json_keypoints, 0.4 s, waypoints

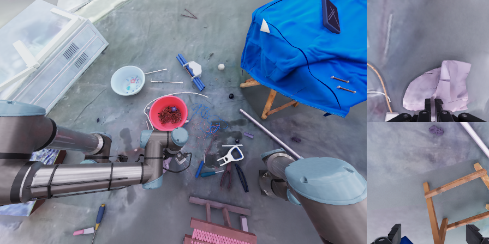R 380 -741 411, 48 3 -87, -3 100 2, 88. L 107 141 91, -28 30 -91, -61 68 41, 9. Camera 106 7 870, 28 6 -96, 8 -100 -4
{"right": {"points": [322.2, -744.5, 516.2, 381.8, -795.1, 410.5, 379.0, -687.5, 412.2]}, "left": {"points": [141.1, 104.2, 200.3, 98.7, 150.3, 96.9, 116.1, 131.0, 85.1]}}

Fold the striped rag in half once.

{"left": {"points": [152.3, 92.5, 184.1, 110.5, 137.7, 80.7, 122.7, 124.4, 71.9]}}
